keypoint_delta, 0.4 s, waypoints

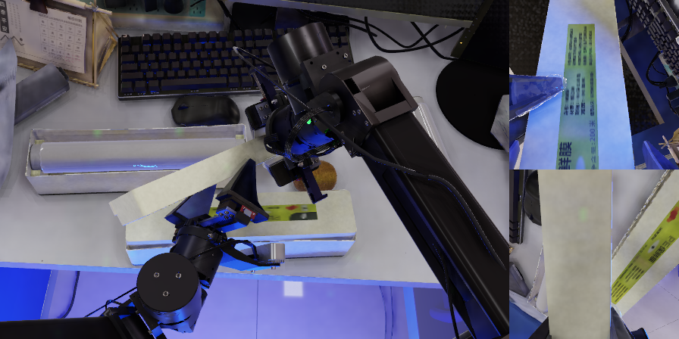R 64 629 388, -28 90 33, 45 42 -79, 31. L 19 644 353, 33 -2 94, -49 85 19, 85. Camera 848, 7 87 49, 100 -8 0

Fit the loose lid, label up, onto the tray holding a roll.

R500499500513513476485487525 L499499500521462493480533508
